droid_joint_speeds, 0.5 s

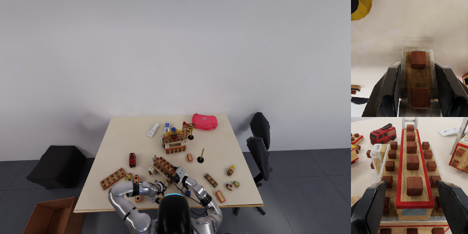R joints -35 -33 23 -24 40 41 11, 315 20 107, 57 78 -25, 81 -59 0, 53. L joints -88 67 -96 -35 70 -22 -34, 244 68 36, 41 -31 -86, 61 79 0, 31. Camera -61 -8 1004, 70 1 -72, 2 -100 1

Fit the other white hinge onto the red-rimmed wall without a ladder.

[0.00, 0.00, 0.00, 0.00, 0.00, 0.00, 0.00, 0.34, 0.00, -0.01, 0.00, 0.00, -0.01, 0.00, -0.01, 1.00]
